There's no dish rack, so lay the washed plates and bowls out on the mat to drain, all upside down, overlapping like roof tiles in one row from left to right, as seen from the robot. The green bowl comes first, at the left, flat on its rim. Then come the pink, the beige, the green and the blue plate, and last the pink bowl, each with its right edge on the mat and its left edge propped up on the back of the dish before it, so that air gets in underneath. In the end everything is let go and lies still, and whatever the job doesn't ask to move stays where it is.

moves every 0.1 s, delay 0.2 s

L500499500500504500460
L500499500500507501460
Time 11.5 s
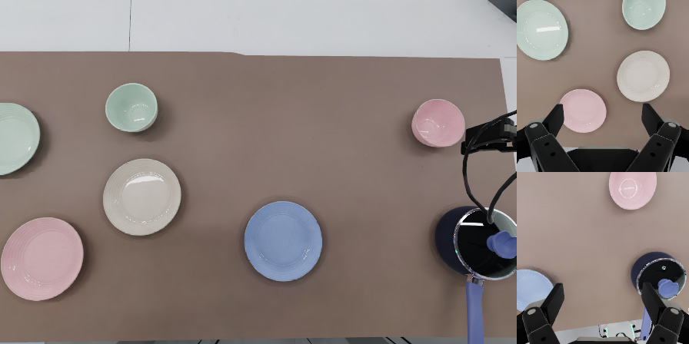C581 R595609278504600502599497484088e599556158 L390595275498600504600502503088e396556157

L500500501500513502460
L501500502500518502465
L502503505500523503480
L503507507500526504491
L505512511501527505500
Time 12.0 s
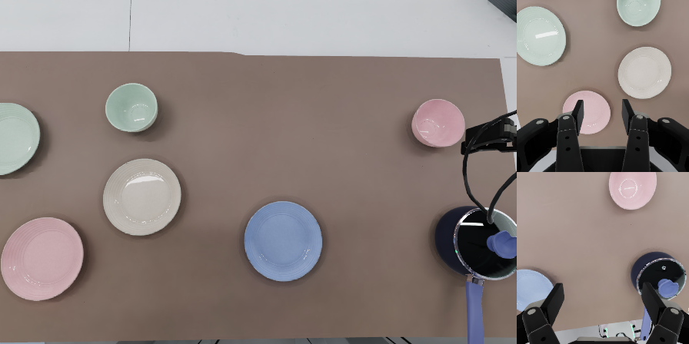C581 R595609278504600502599497484088e599556158 L390595275498600504600503491043e396556158

L506517513501528505500
L508522514501528505500
L509525515501529506500
L509529516502529506500
L511532517502529506500
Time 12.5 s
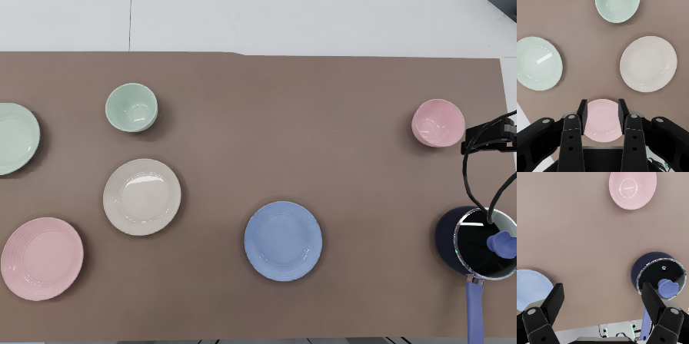C581 R595609278504600502599497484088e599556158 L393600279496600505591506459039e397556158

L512535518502528505500
L512537519502528505500
L513539520503528505500
L513541521503528505500
L510530515502521504500
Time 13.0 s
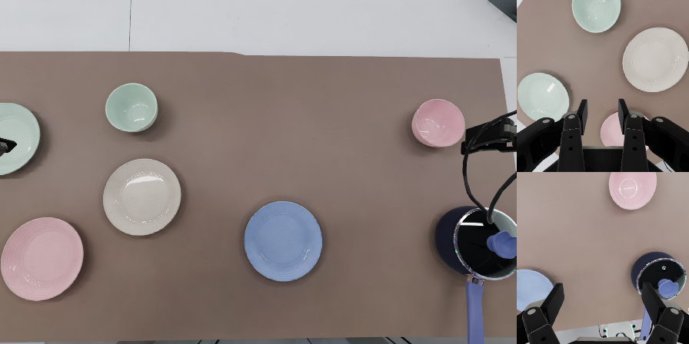C581 R595609278504600502599497484088e599556158 L397612286495599509571510431039e397557160

L510531514502520504500
L511532516503521504500
L510527514503518503500
L511532515503519503500
L513535517503520503500
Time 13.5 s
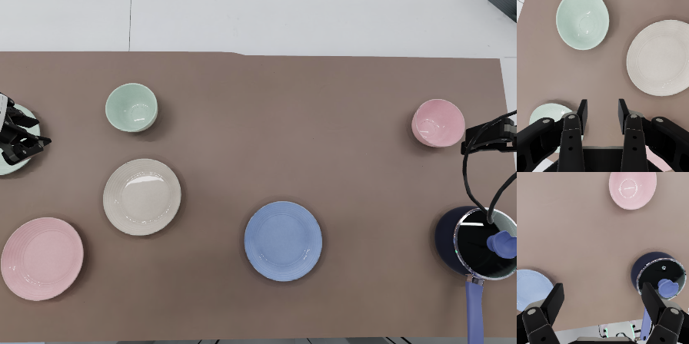C581 R595609278504600502599497484088e599556158 L402625292495599513550514415039e398558163

L512532516503519503500
L513536517503519503500
L514538518503520503500
L513536517503519503500
L514538517503520502500
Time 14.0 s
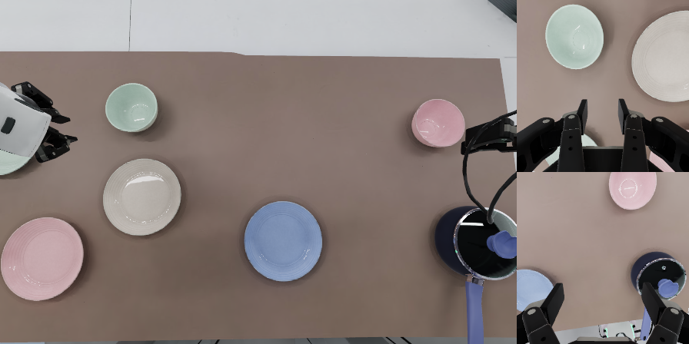C581 R595609278504600502599497484088e599556158 L406638297497599517530517406039e398559167

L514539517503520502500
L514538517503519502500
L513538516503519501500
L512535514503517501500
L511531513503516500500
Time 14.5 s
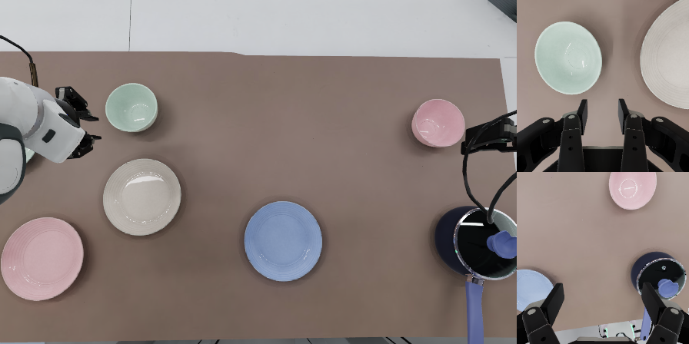C581 R595609278504600502599497484088e599556158 L411652303499598520508520402039e399562174

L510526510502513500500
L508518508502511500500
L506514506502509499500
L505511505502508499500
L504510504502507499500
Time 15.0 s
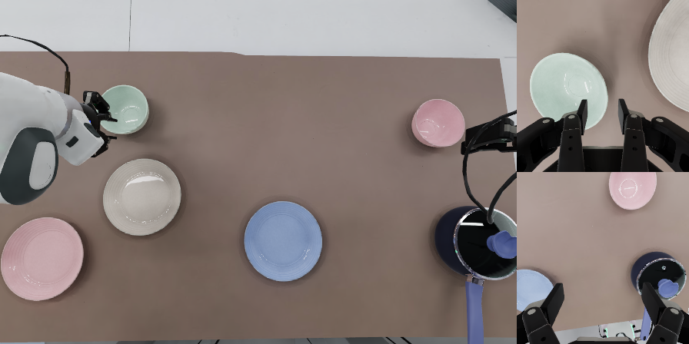C581 R595609278504600502599497484088e599556158 L414664307502598521492521403039e399565179

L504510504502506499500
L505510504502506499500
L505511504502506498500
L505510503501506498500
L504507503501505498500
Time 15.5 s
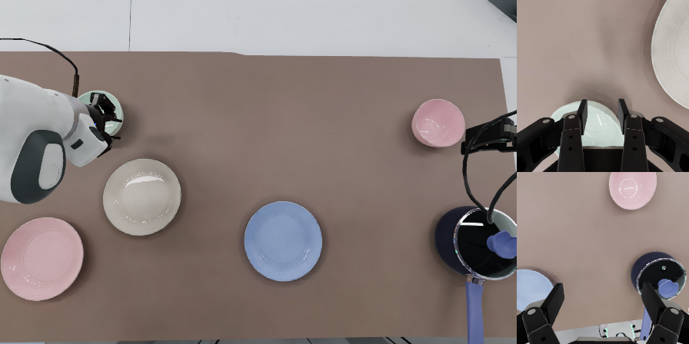C581 R595609278504600502599497484088e599556158 L414667308502597522485523404039e399566181

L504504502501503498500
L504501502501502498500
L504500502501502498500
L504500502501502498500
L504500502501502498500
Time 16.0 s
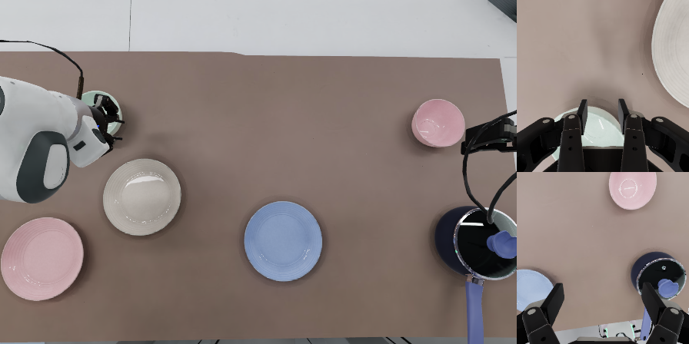C581 R595609278504600502599497484088e599556158 L414669308503597522482522404039e398566182

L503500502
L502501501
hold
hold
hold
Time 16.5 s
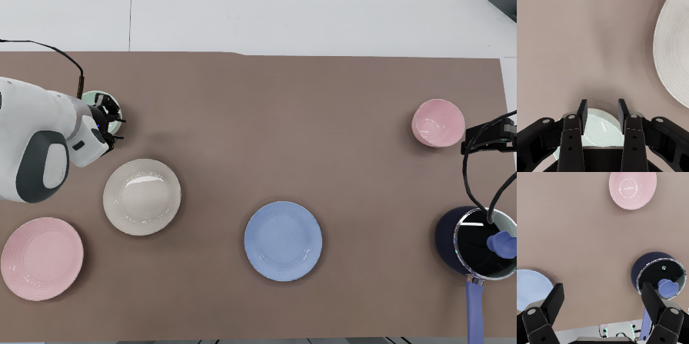C581 R595609278504600502599497484088e599556158 L415669309505597523481523405039e398567182

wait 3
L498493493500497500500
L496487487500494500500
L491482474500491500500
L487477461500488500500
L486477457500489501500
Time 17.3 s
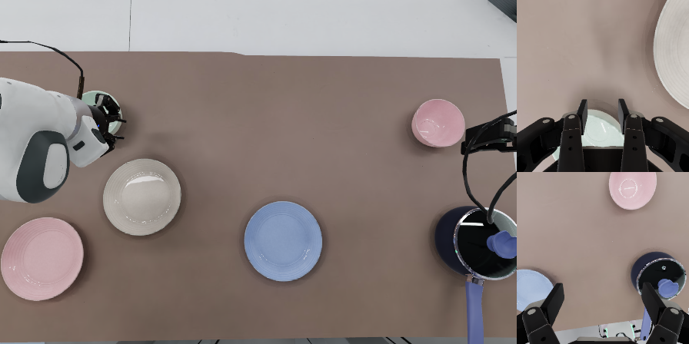C581 R595609278504600502599497484088e599556158 L415669309505597523482524404039e398566181

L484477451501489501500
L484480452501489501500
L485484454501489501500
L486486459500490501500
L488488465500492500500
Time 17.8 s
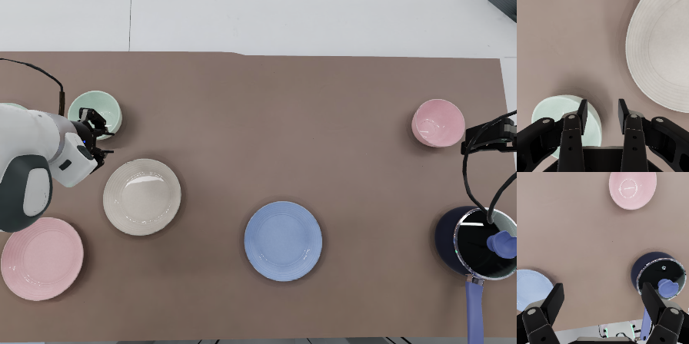C581 R595609278504600502599497484088e599556158 L411664297503597524491524403039e398561171

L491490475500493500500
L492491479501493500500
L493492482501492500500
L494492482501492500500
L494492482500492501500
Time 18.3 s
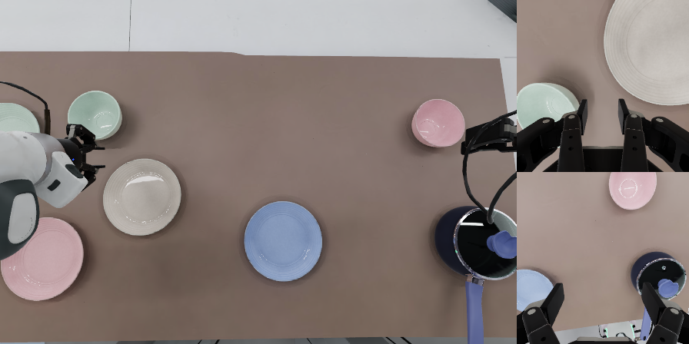C581 R595609278504600502599497484088e599556158 L408662289501597523497523403039e398557162

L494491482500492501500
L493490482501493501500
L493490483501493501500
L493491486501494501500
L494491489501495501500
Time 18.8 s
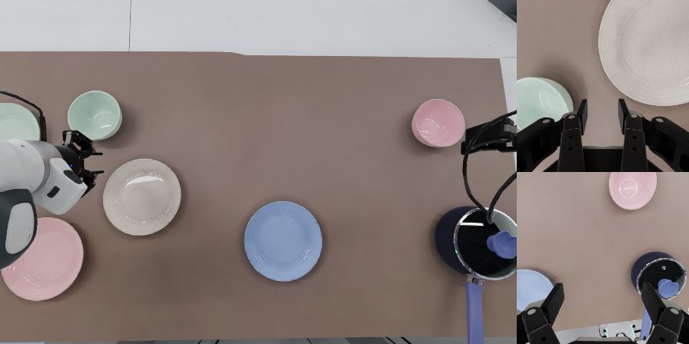C581 R595609278504600502599497484088e599556158 L408662285501597523502523403039e398557159

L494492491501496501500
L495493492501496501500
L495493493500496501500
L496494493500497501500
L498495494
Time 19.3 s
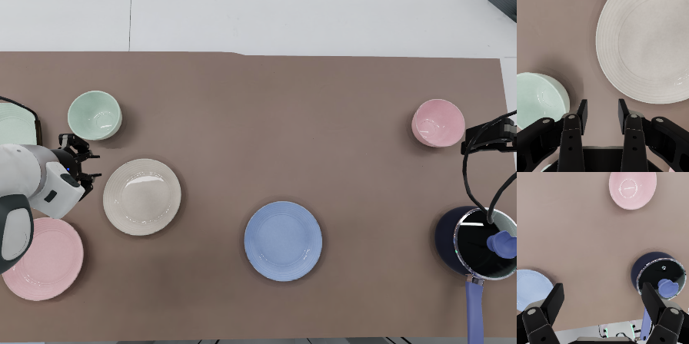C581 R595609278504600502599497484088e599556158 L407661284500597524505524403039e398556157

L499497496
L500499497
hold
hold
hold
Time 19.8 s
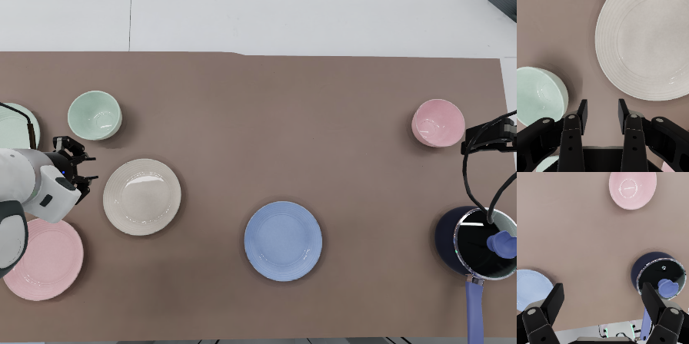C581 R595609278504600502599497484088e599556158 L406659282499597524507524403039e399556154

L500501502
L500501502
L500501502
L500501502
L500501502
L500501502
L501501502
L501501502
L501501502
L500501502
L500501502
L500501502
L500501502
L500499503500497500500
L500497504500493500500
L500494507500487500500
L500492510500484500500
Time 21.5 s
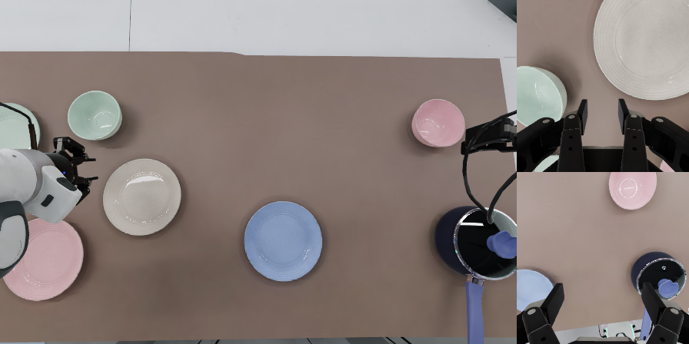C581 R595609278504600502599497484088e599556158 L406659282498597524508524403039e399556155

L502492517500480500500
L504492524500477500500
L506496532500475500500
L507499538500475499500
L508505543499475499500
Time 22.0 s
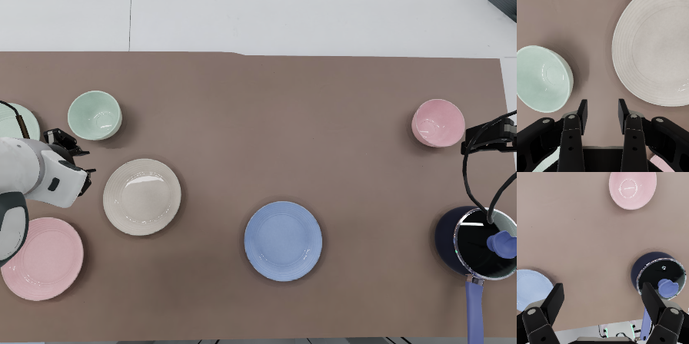C581 R595609278504600502599497484088e599556158 L405656286492597523531525408039e399556158

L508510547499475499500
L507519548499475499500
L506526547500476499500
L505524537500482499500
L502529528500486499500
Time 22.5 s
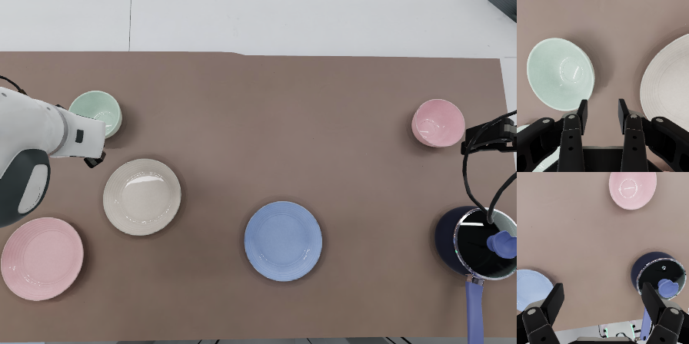C581 R595609278504600502599497484088e599556158 L407658299485597519559525423039e399561172

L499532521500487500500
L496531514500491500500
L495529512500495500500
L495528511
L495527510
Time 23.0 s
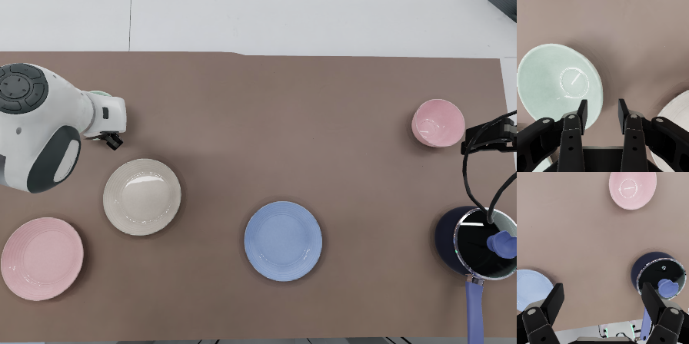C581 R595609278504600502599497484088e599556158 L407671307482597515572524435039e400569185

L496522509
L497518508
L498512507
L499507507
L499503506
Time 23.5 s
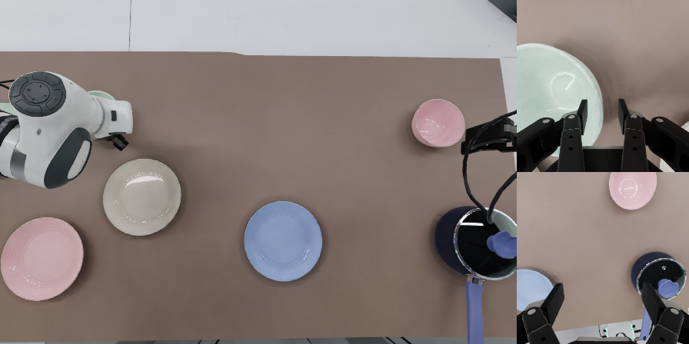C581 R595609278504600502599497484088e599556158 L405680309481597514573523435039e400572190

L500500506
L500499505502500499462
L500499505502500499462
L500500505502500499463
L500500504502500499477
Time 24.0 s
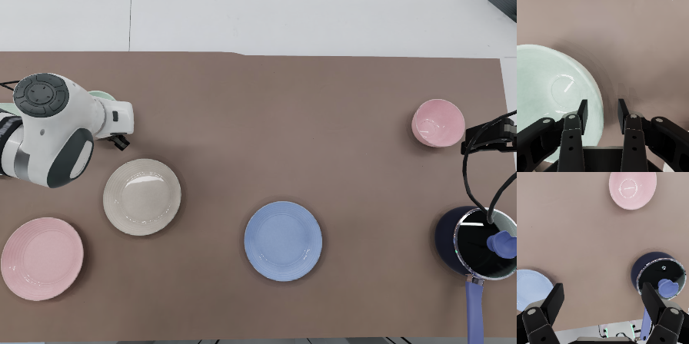C581 R595609278504600502599497484088e599556158 L405682310481597514573523435031e400573191

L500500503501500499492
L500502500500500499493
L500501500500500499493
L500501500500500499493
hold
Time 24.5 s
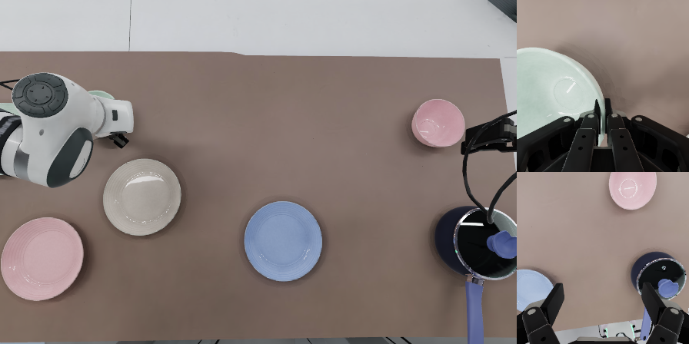C581 R595609278504600502599497484088e599556158 L405681311482597516573524436007e400573191

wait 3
L501496499
L501491499
L501478499499500498493
L502466499498500497493
L502447497495501495493
L503431495492502492493
L503430493492502492493
L503435493493503492493
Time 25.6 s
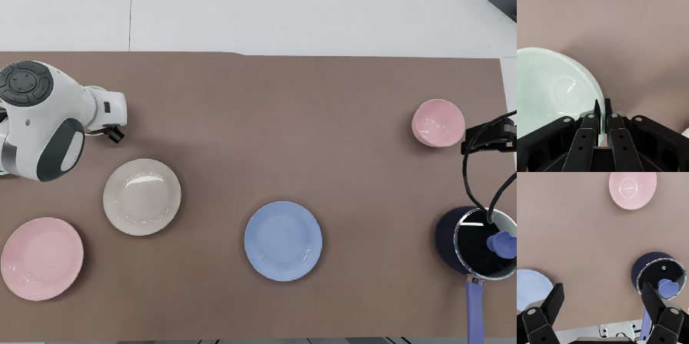C581 R595609278504600502599497484088e599556158 L405675312484598514575521437007e399573191

L504457493495503494493
L505475493496503496493
L506488493497503498493
L506493493498503498493
L506493494498503498493
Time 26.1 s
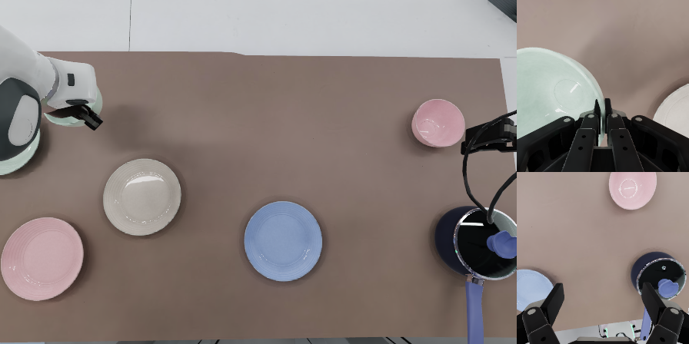C581 R595609278504600502599497484088e599556158 L404658312491599508576512436007e398571189

L505493495498503499493
L503492495
L502493497
L501495498
L500497498
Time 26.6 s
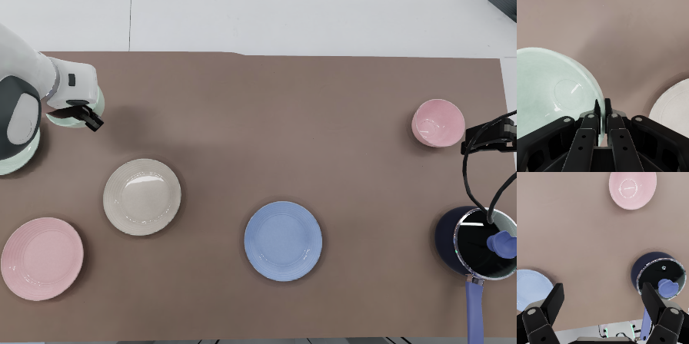C581 R595609278504600502599497484088e599556158 L405658311492599507575510434007e398571189

L499498498
L499499498
L499499498
hold
hold
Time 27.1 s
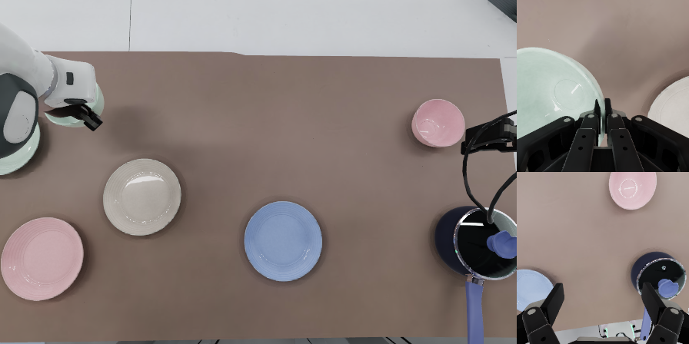C581 R595609278504600502599497484088e599556158 L405657311492599507574510434007e398571189

hold
L500501498
L500501498
L500501498
hold
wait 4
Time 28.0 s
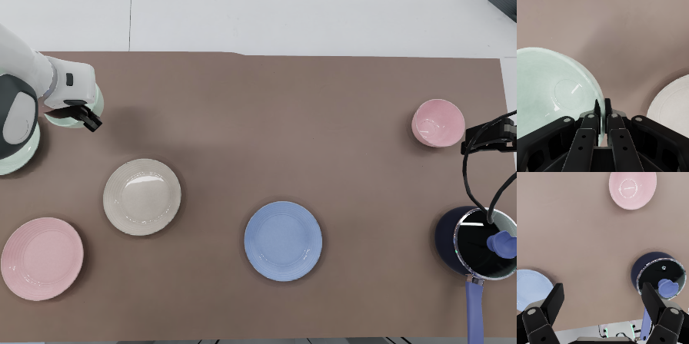C581 R595609278504600502599497484088e599556158 L405657310492599506574510434007e398571188

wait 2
L502497500499498497494
L504494498496497495493
L508488496493494491494
L511483495490493488493
L516479496488491485493
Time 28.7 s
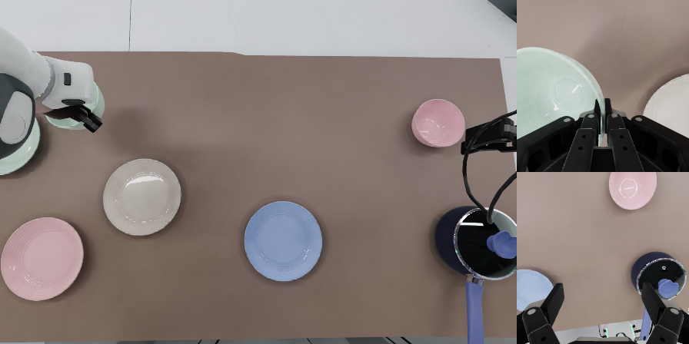C581 R595609278504600502599497484088e599556158 L406656309495600504576506435007e397571188

L520480499487490483494
L524484503487489481494
L527489506487488480493
L529493507487487480493
L531494508486487480494
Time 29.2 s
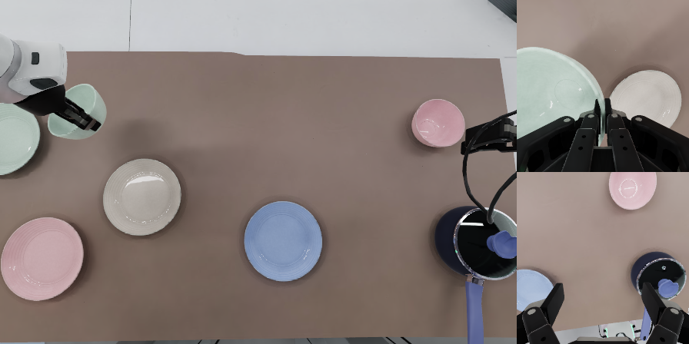C581 R595609278504600502599497484088e599556158 L413647303516598490581481444007e395572190

L532494508487487480494
L533494508487487479494
L534495508488487479493
L534496507488487478494
L535497507488487478494
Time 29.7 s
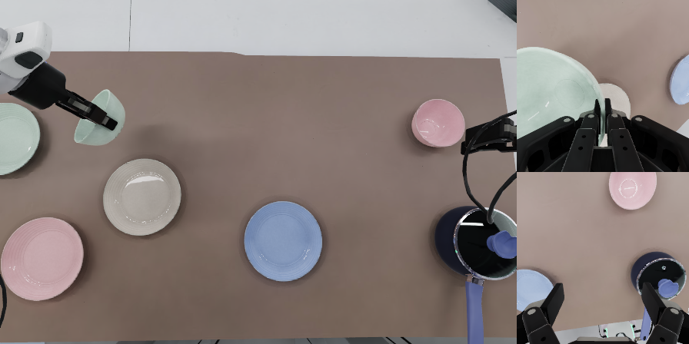C581 R595609278504600502599497484088e599556158 L425642302544588481578452461007e391577195

L535499506488488478493
L535502505489488478493
L536504505490488478494
L536507506491487478493
L536508507491487478494
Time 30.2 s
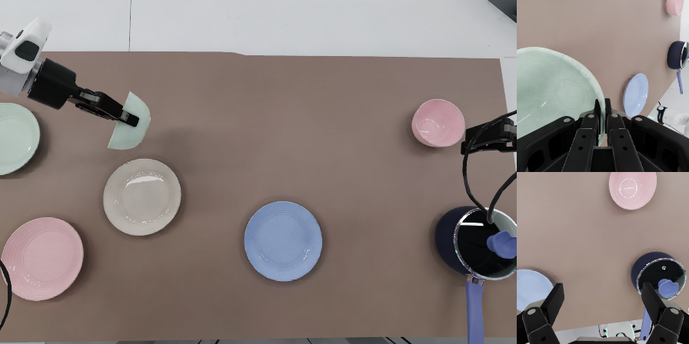C581 R595609278504600502599497484088e599556158 L439639302570568480564427477007e388579197

L534511507492487477493
L533512507493488477494
L531516507495488476494
L529518508497489476494
L527523509498489476494
